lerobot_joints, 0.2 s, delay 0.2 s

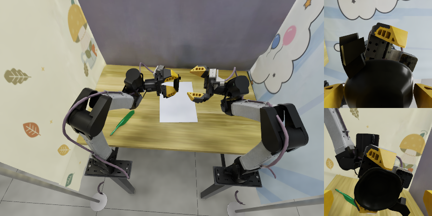R joints 15 91 43 73 -70 6, 297 -56 305, 5 99 15, 95 -9 30, 94. L joints -23 96 47 62 61 -103, 313 9 280, 9 -99 11, 1 11 99, 73. Camera -192 41 831, 56 3 -83, 6 -100 1
{"right_j1.pos": 15.2, "right_j2.pos": 90.9, "right_j3.pos": 43.0, "right_j4.pos": 72.7, "right_j5.pos": -70.1, "right_j6.pos": 5.8, "right_grip.pos": 100, "left_j1.pos": -23.0, "left_j2.pos": 95.6, "left_j3.pos": 46.8, "left_j4.pos": 62.1, "left_j5.pos": 61.1, "left_j6.pos": -103.3, "left_grip.pos": 78}

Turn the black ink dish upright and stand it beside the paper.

{"right_j1.pos": 15.5, "right_j2.pos": 91.3, "right_j3.pos": 44.0, "right_j4.pos": 73.0, "right_j5.pos": -70.3, "right_j6.pos": 6.1, "right_grip.pos": 100, "left_j1.pos": -23.1, "left_j2.pos": 93.2, "left_j3.pos": 47.7, "left_j4.pos": 61.7, "left_j5.pos": 60.6, "left_j6.pos": -103.0, "left_grip.pos": 73}
